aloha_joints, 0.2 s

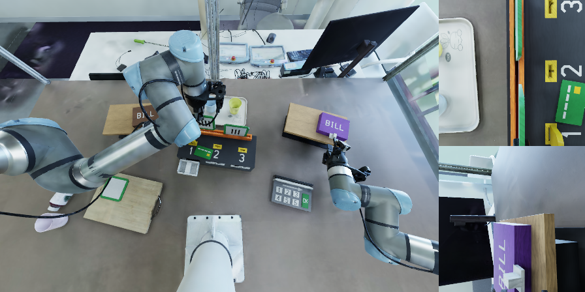R joints 16 -111 114 -70 35 201, 445 -581 145, 85 -38 -37, -34 15 -93, 39. L joints -43 -149 -89 -69 -119 42, 532 42 260, 0 0 -100, -99 17 0, 6. Camera 192 -36 802, 35 0 -94, -1 -100 -1
[-0.753, -2.609, -1.554, -1.206, -2.068, 0.732, 0.06, 0.286, -1.943, 1.985, -1.213, 0.617, 3.514, 0.44]

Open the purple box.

[-0.734, -2.588, -1.555, -1.258, -2.038, 0.703, 0.00, 0.364, -1.901, 1.909, -1.085, 0.651, 3.396, 0.44]
